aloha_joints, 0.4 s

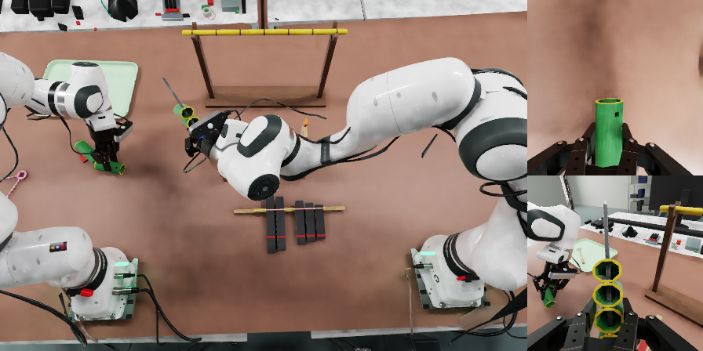R joints 33 34 41 -101 -109 139 112, 353 202 267, 70 51 -50, 58 -81 -2, 39. L joints 8 23 -7 -133 12 123 93, 358 560 25, -53 11 -84, -82 19 54, 36. Camera -90 16 1039, 36 1 -93, -3 -100 -2
[0.132, 0.393, -0.122, -2.320, 0.217, 2.141, 1.621, 0.40, 0.584, 0.592, 0.718, -1.756, -1.903, 2.423, 1.947, 0.44]

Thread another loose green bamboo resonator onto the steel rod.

[0.128, 0.429, -0.139, -2.260, 0.177, 2.098, 1.621, 0.52, 0.584, 0.592, 0.718, -1.756, -1.903, 2.423, 1.947, 0.00]
